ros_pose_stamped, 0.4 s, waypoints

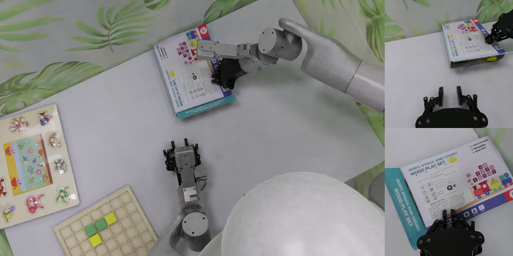R 472 -155 51, 25 45 -86, 89 -45 2, 8. L 347 17 44, 86 -23 -45, -26 -97 0, 27. Camera 120 92 1124, 23 -11 -97, -44 -90 0
right_pose: {position: {x: 0.4723, y: -0.1547, z: 0.0507}, orientation: {x: -0.819, y: -0.507, z: -0.234, w: 0.131}}
right_gripper: {position: 0.0081}
left_pose: {position: {x: 0.3467, y: 0.0166, z: 0.0436}, orientation: {x: 0.843, y: -0.110, z: 0.521, w: 0.070}}
left_gripper: {position: 0.0274}

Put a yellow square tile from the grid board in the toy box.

right_pose: {position: {x: 0.4653, y: -0.1543, z: 0.0428}, orientation: {x: -0.820, y: -0.509, z: -0.224, w: 0.135}}
right_gripper: {position: 0.0098}
left_pose: {position: {x: 0.3057, y: 0.1091, z: 0.0551}, orientation: {x: 0.842, y: -0.134, z: 0.516, w: 0.080}}
left_gripper: {position: 0.0272}
